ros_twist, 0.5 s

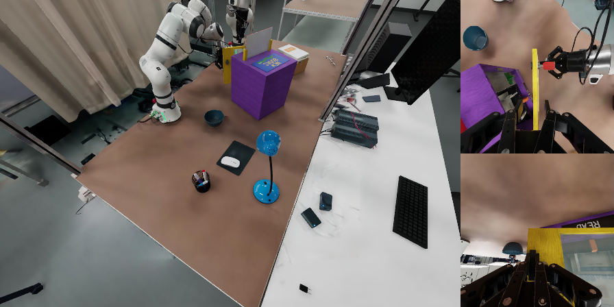R 163 -20 159, 55 -61 -57, 74 68 -1, 13. L 257 27 388, -8 -8 -99, -67 74 0, 45. Camera 856 -1144 861, -29 51 -81, 87 49 -1

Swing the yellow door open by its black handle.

right_twist: {linear: {x: -0.004, y: 0.002, z: 0.001}, angular: {x: -0.01, y: 0.00, z: 0.00}}
right_gripper: {position: 0.040}
left_twist: {linear: {x: -0.001, y: 0.000, z: -0.078}, angular: {x: 0.00, y: 0.00, z: 0.00}}
left_gripper: {position: 0.044}
